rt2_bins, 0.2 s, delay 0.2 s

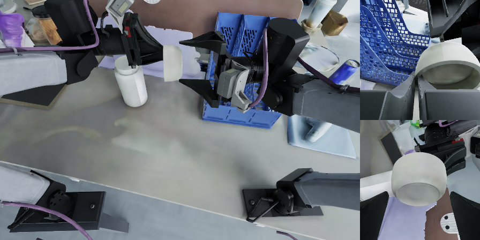R 256 -29 286, -1 100 0, 31 0 95, 87. L 298 12 284, 4 -100 2, -100 -4 2, 3. Camera -85 -5 555, 56 -3 -83, -3 -100 2

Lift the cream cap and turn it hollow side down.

0 128 132 128 128 128 128 0 128 128 128 128 128 128 255
